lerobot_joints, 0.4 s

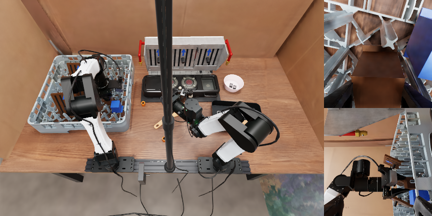R joints 42 86 18 65 -5 91, 287 20 206, 69 72 -1, -1 -1 -100, 65. L joints 10 109 83 -65 -1 86, 348 318 101, -1 0 -100, -97 -24 1, 44. Camera -196 12 880, 52 1 -86, 1 -100 -1
{"right_j1.pos": 41.7, "right_j2.pos": 86.5, "right_j3.pos": 18.0, "right_j4.pos": 65.4, "right_j5.pos": -4.7, "right_j6.pos": 90.9, "right_grip.pos": 74, "left_j1.pos": 10.1, "left_j2.pos": 109.3, "left_j3.pos": 83.5, "left_j4.pos": -64.5, "left_j5.pos": -0.7, "left_j6.pos": 86.5, "left_grip.pos": 50}

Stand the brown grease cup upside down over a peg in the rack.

{"right_j1.pos": 41.7, "right_j2.pos": 86.5, "right_j3.pos": 18.0, "right_j4.pos": 65.4, "right_j5.pos": -4.7, "right_j6.pos": 90.9, "right_grip.pos": 75, "left_j1.pos": 11.2, "left_j2.pos": 109.8, "left_j3.pos": 85.4, "left_j4.pos": -64.4, "left_j5.pos": -0.4, "left_j6.pos": 86.7, "left_grip.pos": 34}
